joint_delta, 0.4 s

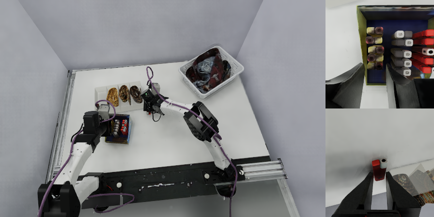R joints 42 129 93 -14 16 39, 428 49 22, 64 20 -74, -4 97 23, 24. L joints -7 62 33 -17 2 2, 283 270 87, 69 -11 -71, -16 -99 0, 33. Camera -128 -1 987, 48 -3 -87, -9 -100 -2

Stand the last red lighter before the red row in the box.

R499493505482496502488 L500493502496499500497
